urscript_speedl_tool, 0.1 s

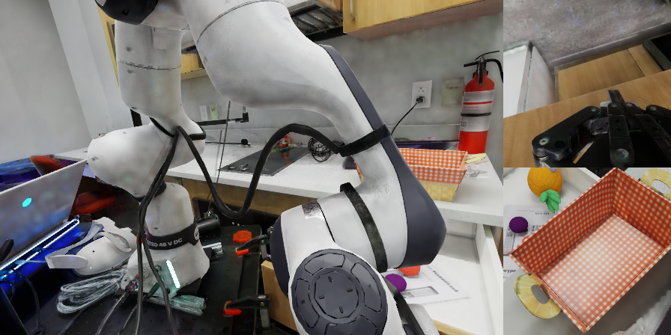R 131 451 291, 25 88 41, -65 -16 74, 0. Camera 527, -3 28 96, 99 12 0

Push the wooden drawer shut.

speedl(in_tool([-0.075, 0.020, 0.039, 0.00, 0.00, 0.00]), a=5)
rq_move(255)
